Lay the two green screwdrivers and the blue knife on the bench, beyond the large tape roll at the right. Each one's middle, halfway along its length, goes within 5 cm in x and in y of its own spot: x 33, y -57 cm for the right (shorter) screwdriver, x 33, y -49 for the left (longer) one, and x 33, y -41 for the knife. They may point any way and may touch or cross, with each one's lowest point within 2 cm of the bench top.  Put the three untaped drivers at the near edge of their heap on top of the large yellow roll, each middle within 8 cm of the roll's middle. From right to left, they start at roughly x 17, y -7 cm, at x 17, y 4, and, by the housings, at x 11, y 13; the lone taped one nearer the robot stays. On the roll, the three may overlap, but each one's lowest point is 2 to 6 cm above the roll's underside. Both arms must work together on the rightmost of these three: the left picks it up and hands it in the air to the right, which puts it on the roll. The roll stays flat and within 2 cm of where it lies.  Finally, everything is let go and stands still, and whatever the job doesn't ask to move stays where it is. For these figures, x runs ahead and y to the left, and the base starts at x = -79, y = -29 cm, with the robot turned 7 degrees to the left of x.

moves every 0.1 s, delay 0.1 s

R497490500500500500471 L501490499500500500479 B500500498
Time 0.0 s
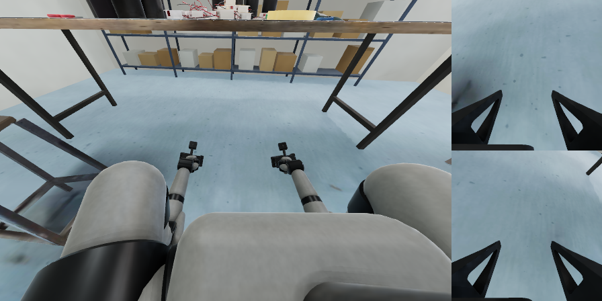C546 R587656380515565574597476501089e574603263 L446656381490566574598519496089e454603263

R497479499500500500471 L500476500500500500479
R493468499500500501484 L500465500501500499489
R492464497 L499461499
R491462497500499501500 L498460497500499500500
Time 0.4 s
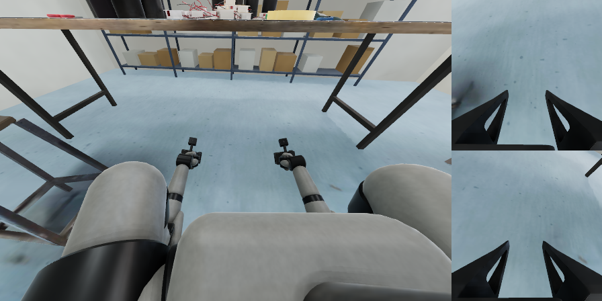C546 R585646380515565574597477501059e575603262 L447646381491567574598518495067e452603262

R492463496 L497460496499499500500
R492464496500499501500e498501500 L498459498499499499500
R492462497e496501503 L498457499e500497507
R491461498500500502500 L498454501501499499500e501496510
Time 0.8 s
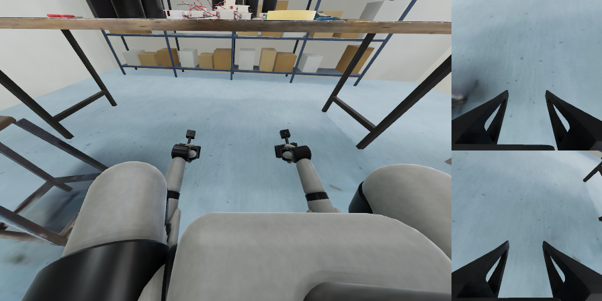C546 R580630379513565575597478503059e576602262 L448633377492570571599517495067e451602262

R493460498500500502500 L499453501
R493456501502500502500 L500453501500499499500
R492456501502499502500 L501454500
R492459499501499503500 L501452501501499498500
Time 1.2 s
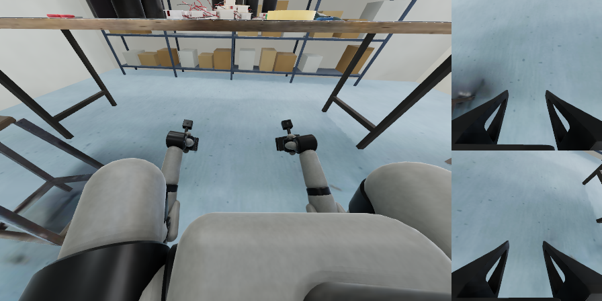C546 R577615378511566575598480504059e575601265 L448617376491571570599516496067e450600266

R492458499 L502453501
R492456500501500502500 L503453501501500498500
R491456500501499502500 L502453501500500498500
R492456500501499502500 L499452500
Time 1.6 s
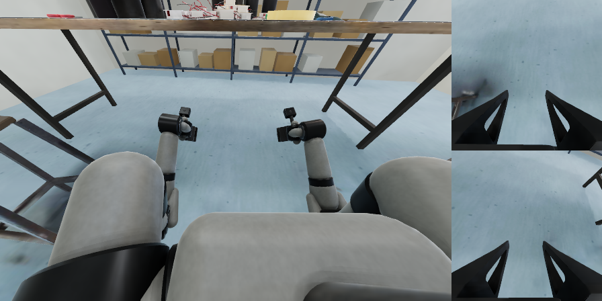C546 R573600377508566575598482505059e575598271 L450600375494572569599513496067e449596273

R492457499501499503500 L495453500503501500500e485468505
R495471499 L495465499499498500500
R495467499 L497464500501500500500
R497476499 L500472499498498500500
